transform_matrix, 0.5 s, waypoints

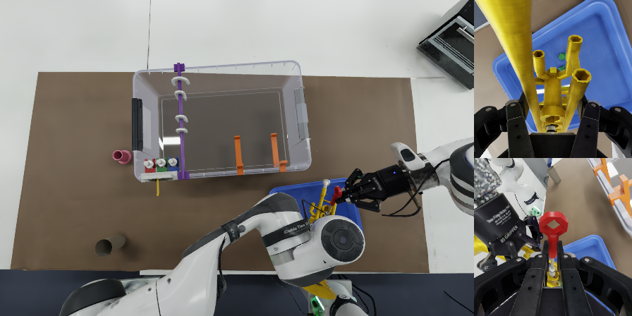R 432 -292 255, -36 83 -43, 82 6 -56, 12. L 319 -265 174, -16 -25 -95, 32 90 -29, 57. Camera 460 4 891, 13 -1 -99, 1 -100 1
right matrix: 0.442 0.823 -0.357 0.432 0.559 0.059 0.827 -0.292 0.701 -0.565 -0.435 0.255; gripper: 0.012
left matrix: -0.935 0.316 -0.158 0.319 0.348 0.903 -0.252 -0.265 0.063 -0.291 -0.955 0.174; gripper: 0.057

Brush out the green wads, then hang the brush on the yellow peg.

right matrix: 0.440 0.814 -0.380 0.469 0.558 0.084 0.826 -0.299 0.704 -0.575 -0.417 0.264; gripper: 0.000
left matrix: -0.936 0.315 -0.155 0.319 0.346 0.904 -0.250 -0.263 0.061 -0.288 -0.956 0.173; gripper: 0.016
